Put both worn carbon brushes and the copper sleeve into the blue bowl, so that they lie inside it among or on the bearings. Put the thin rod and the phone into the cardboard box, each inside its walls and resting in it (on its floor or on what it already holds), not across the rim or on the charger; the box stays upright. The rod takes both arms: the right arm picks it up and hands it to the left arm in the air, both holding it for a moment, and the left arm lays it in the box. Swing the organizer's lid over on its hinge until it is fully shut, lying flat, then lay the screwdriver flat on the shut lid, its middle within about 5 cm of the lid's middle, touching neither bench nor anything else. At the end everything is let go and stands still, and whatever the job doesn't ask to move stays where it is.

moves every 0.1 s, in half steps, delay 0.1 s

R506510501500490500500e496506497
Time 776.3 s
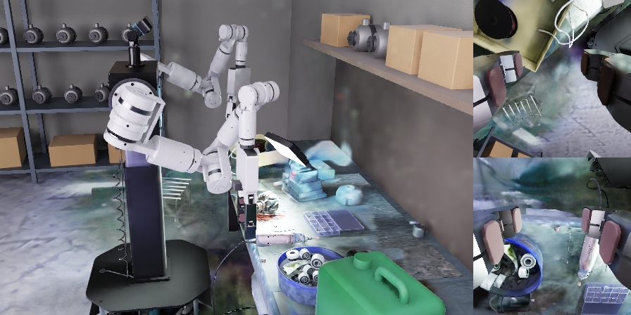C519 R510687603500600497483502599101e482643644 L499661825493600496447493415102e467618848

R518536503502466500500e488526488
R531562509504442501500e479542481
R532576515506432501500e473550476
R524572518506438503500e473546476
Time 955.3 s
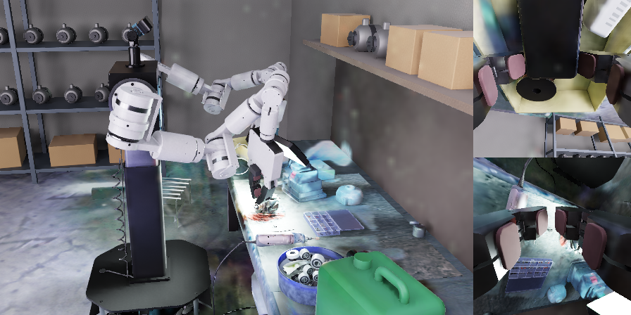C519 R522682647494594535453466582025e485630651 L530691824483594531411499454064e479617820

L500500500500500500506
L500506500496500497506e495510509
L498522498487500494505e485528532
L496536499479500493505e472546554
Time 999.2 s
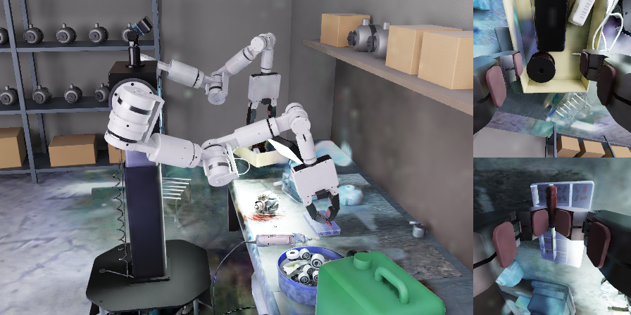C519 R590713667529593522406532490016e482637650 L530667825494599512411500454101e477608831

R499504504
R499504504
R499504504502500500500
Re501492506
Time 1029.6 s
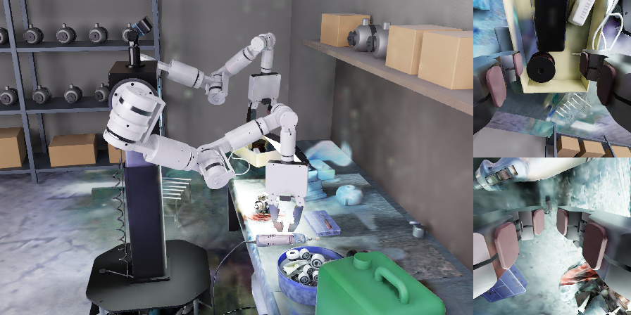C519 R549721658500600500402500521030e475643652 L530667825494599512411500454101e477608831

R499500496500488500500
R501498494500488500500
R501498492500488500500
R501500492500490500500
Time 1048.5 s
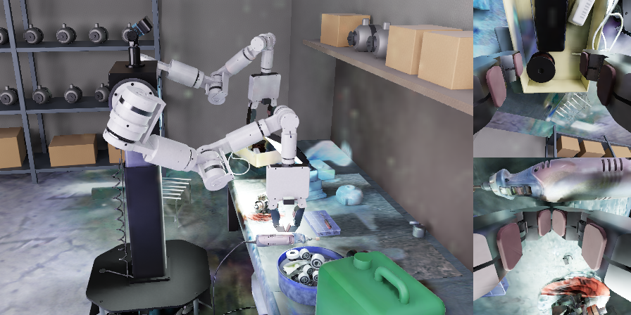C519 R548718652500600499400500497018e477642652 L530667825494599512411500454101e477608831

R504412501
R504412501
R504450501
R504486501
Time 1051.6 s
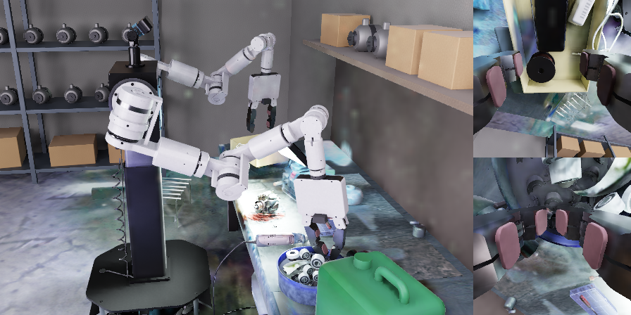C519 R578702587517599500417514553023e498636620 L530667825494599512411500454101e477608831

R502456514502510502500
R501482520500508502500
R496492526500506502500
R496490526500504502500
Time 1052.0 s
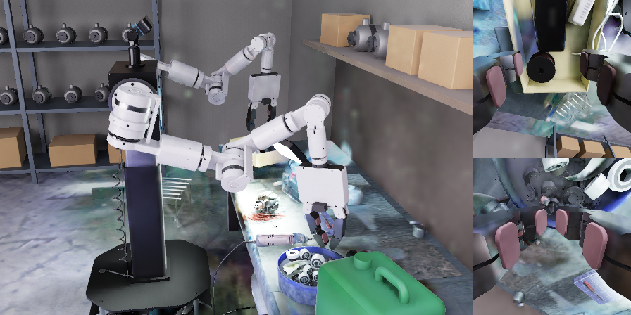C519 R578695592516599500421513559024e500630623 L530667825494599512411500454101e477608831

R498490524500506502500
R500494516
R498496516500502500500
R497498522500504500500
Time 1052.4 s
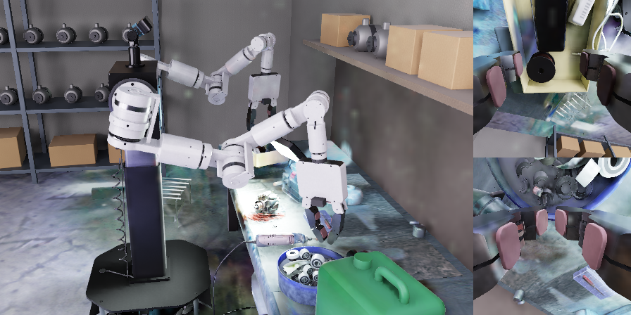C519 R577694597515599500422511562024e500629626 L530667825494599512411500454101e477608831

R498498526500506502500
R498498526
R498498526500504502500
R497498522
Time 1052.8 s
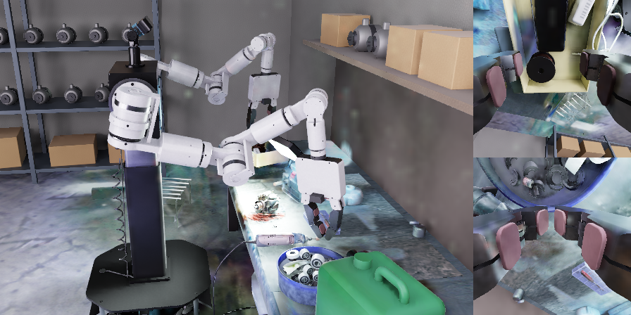C519 R577694603514599500425510566024e499628629 L530667825494599512411500454101e477608831

R497498518500504500500
R499500510
R499500510
R498498512500502502500
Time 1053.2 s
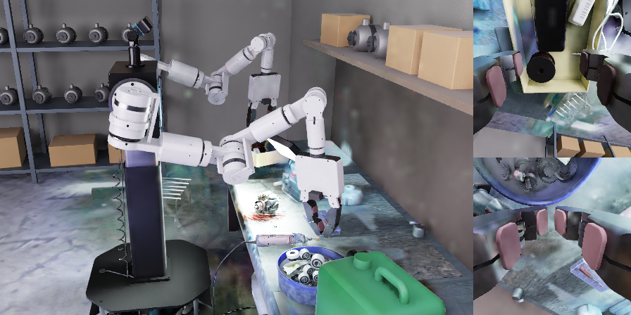C519 R576694606513599500426510567022e498628631 L530667825494599512411500454101e477608831

R498498512e502496502
R501498510500502500500
R499498508
R499498510
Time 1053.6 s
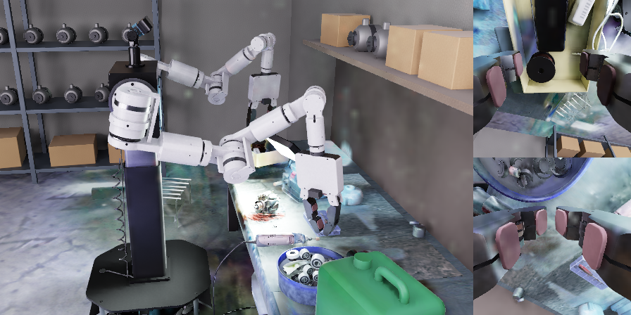C519 R576693609513599500428509568022e498627631 L530667825494599512411500454101e477608831

R501500508500502502500
R499500506
R499498506
R499498504
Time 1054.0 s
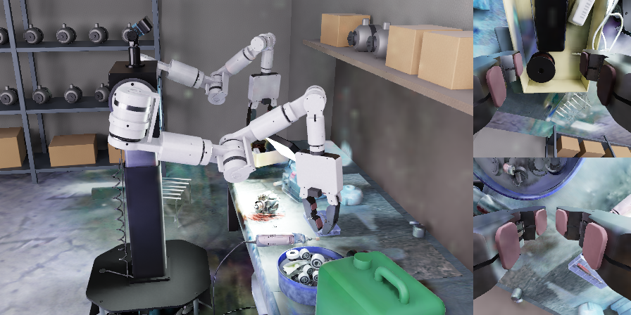C519 R576693611512599500428508569024e498627632 L530667825494599512411500454101e477608831

R501498504500502500500
R501500504
R500500502
R500498500
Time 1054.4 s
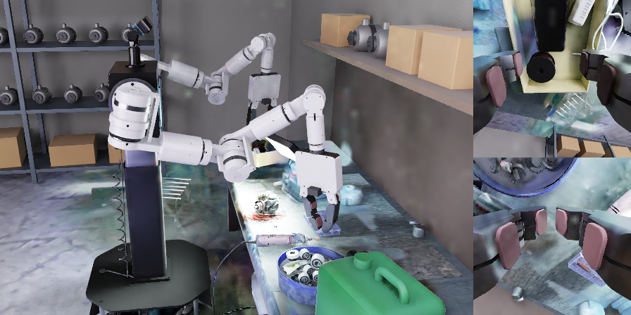C519 R576693612512599500429508570024e498627633 L530667825494599512411500454101e477608831

R500498502
R500500502
R500500502498502500500
R500498502
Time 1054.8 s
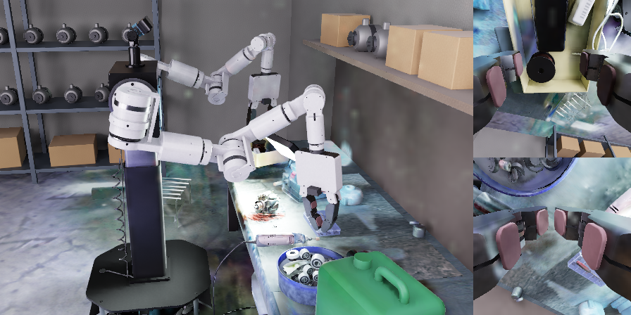C519 R576693613512599500430508571024e498627633 L530667825494599512411500454101e477608831

R499498504
R500500502
R500500502
R502498502500502500500
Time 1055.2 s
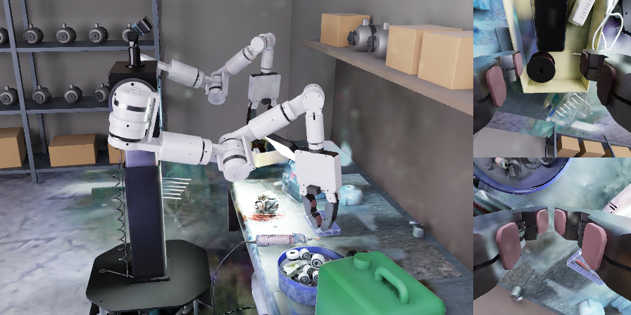C519 R576693614512599500430508571023e498627634 L530667825494599512411500454101e477608831

hold
hold
hold
hold
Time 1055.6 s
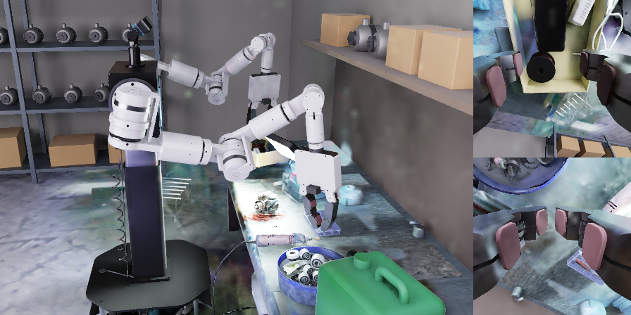C519 R576693614512599500431508572022e498627634 L530667825494599512411500454101e477608831

hold
hold
hold
hold
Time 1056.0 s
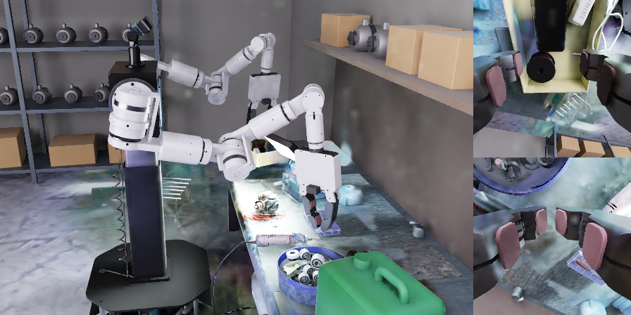C519 R575693614512599500431508572022e498627634 L530667825494599512411500454101e477608831

hold
hold
hold
hold
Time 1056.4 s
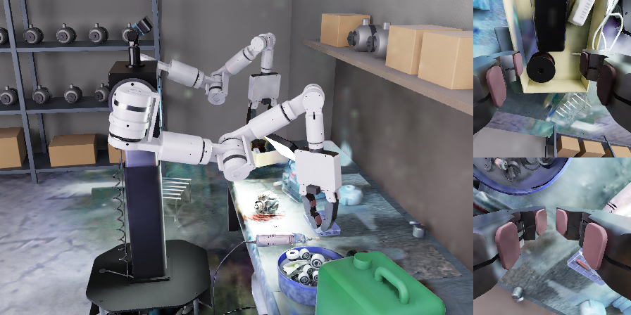C519 R575693614512599500431508572023e498627634 L530667825494599512411500454101e477608831

hold
hold
hold
hold
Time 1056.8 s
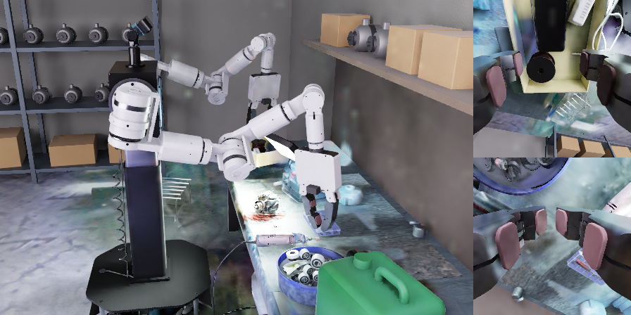C519 R575693614512599500431508572024e498627634 L530667825494599512411500454101e477608831

hold
hold
hold
hold
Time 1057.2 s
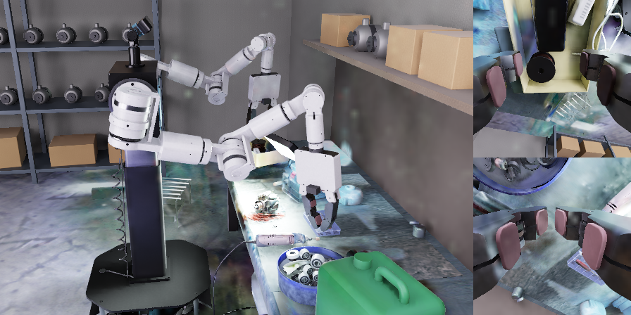C519 R575693614512599500431508572024e498627634 L530667825494599512411500454101e477608831

hold
hold
hold
hold
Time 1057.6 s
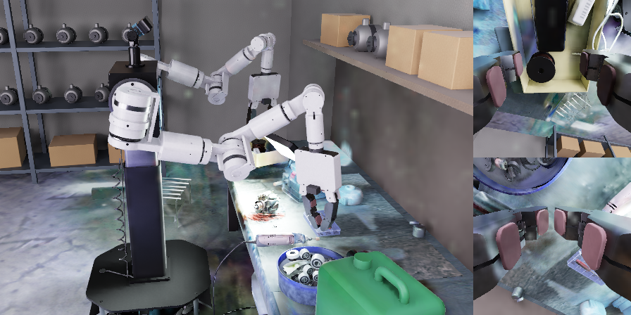C519 R575693614512599500431508572023e498627634 L530667825494599512411500454101e477608831

hold
hold
hold
hold
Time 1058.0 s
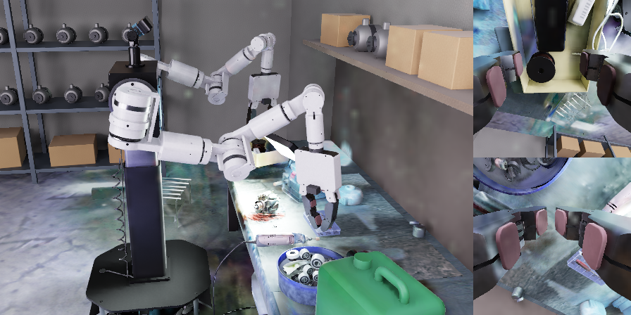C519 R575693614512599500431508572022e498627634 L530667825494599512411500454101e477608831

hold
hold
hold
hold
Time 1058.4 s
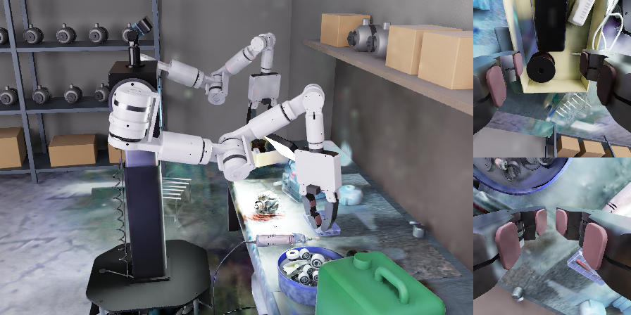C519 R575693614512599500431508572023e498627634 L530667825494599512411500454101e477608831

hold
hold
hold
hold
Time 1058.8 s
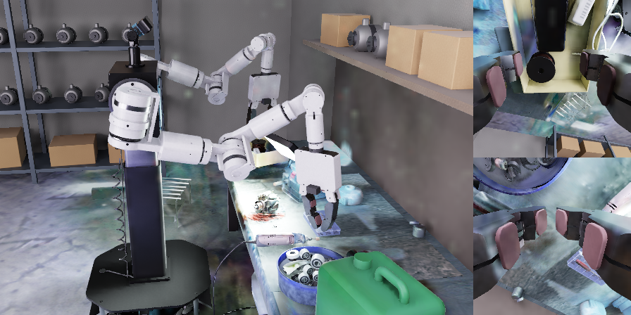C519 R575693614512599500431508572024e498627634 L530667825494599512411500454101e477608831

hold
hold
hold
hold
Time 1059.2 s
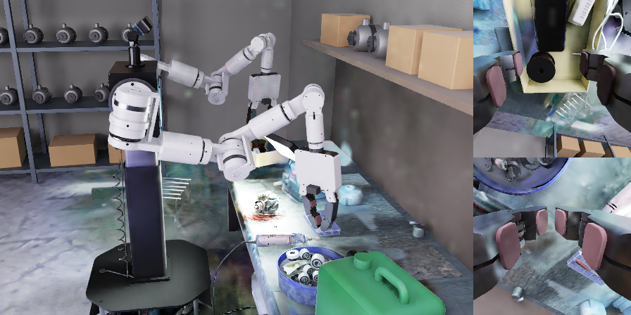C519 R575693614512599500431508572024e498627634 L530667825494599512411500454101e477608831

hold
hold
hold
hold
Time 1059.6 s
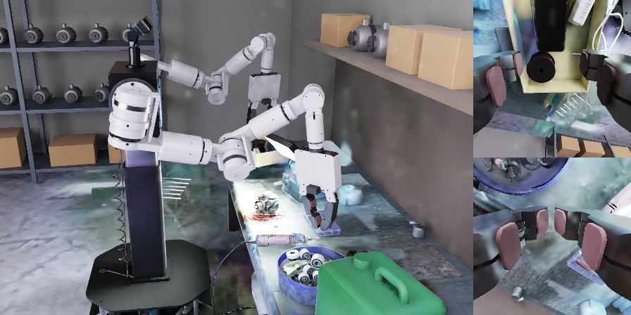C519 R575693614512599500431508572023e498627634 L530667825494599512411500454101e477608831

hold
hold
hold
hold
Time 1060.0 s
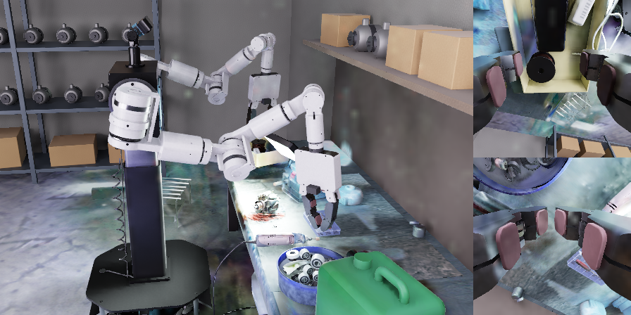C519 R575693614512599500431508572022e498627634 L530667825494599512411500454101e477608831

hold
hold
hold
hold
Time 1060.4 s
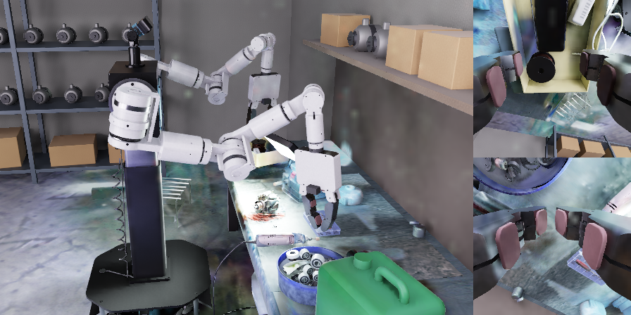C519 R575693614512599500431508572022e498627634 L530667825494599512411500454101e477608831

hold
hold
hold
hold
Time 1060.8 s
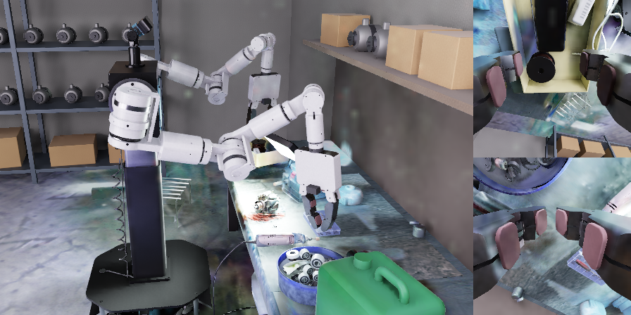C519 R575693614512599500431508572023e498627634 L530667825494599512411500454101e477608831

hold
hold
hold
hold
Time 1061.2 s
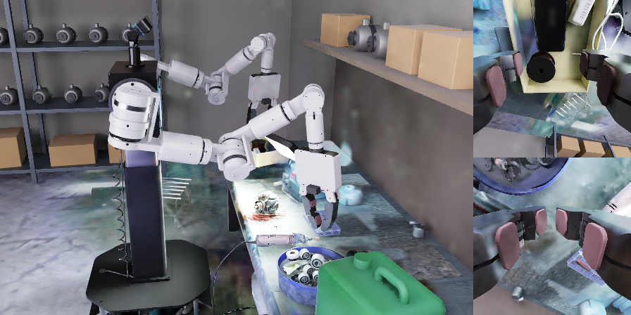C519 R575693614512599500431508572024e498627634 L530667825494599512411500454101e477608831

hold
hold
hold
hold
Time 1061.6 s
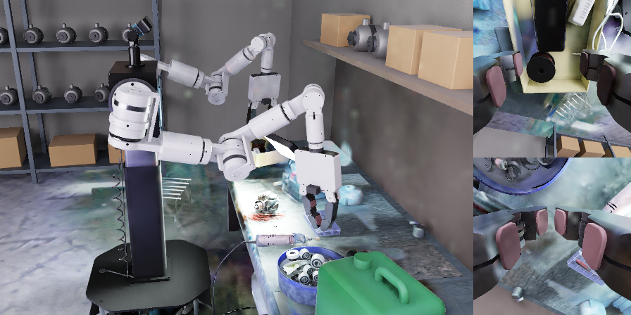C519 R575693614512599500431508572024e498627634 L530667825494599512411500454101e477608831

hold
hold
hold
hold
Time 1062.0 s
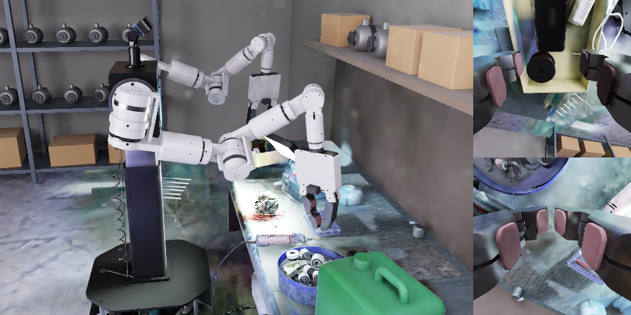C519 R575693614512599500431508572022e498627634 L530667825494599512411500454101e477608831

hold
hold
hold
hold
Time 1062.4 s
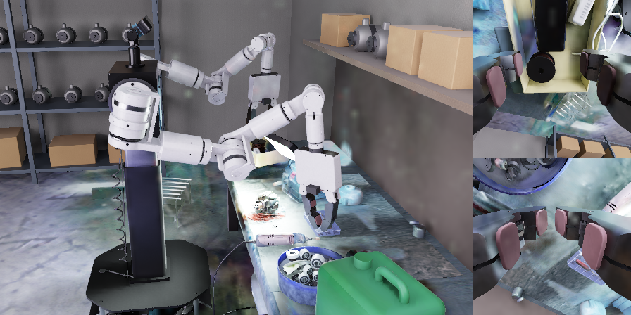C519 R575693614512599500431508572022e498627634 L530667825494599512411500454101e477608831

hold
hold
hold
hold
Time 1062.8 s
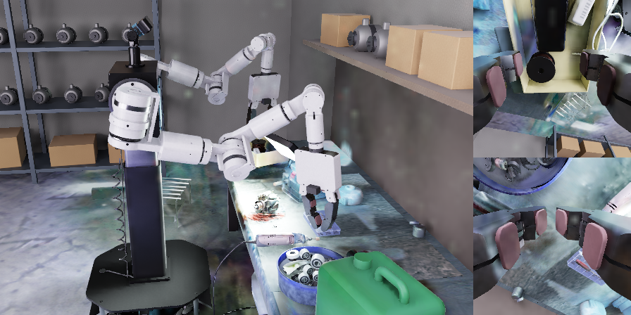C519 R575693614512599500431508572023e497627635 L530667825494599512411500454101e477608831

R495508519500490502500e497502506
R483530572501466506500e489504521
R462554634502440512500e476506541
R435574680503420519500e465508558
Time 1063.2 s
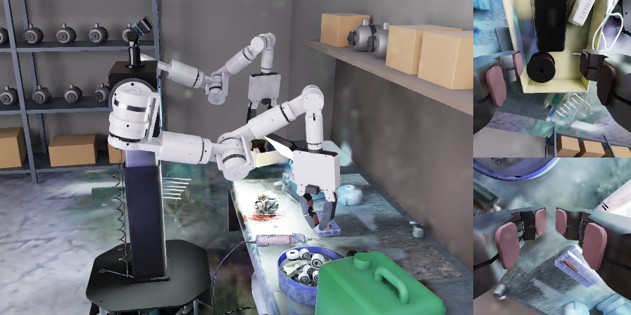C519 R572698629507600503415504552024e494627639 L530667825494599512411500454101e477608831

R408580703505408519500e458508565
R386578700509406520500e452508566
R377570674509416520500e455506558
R391552634508434515500e461504545
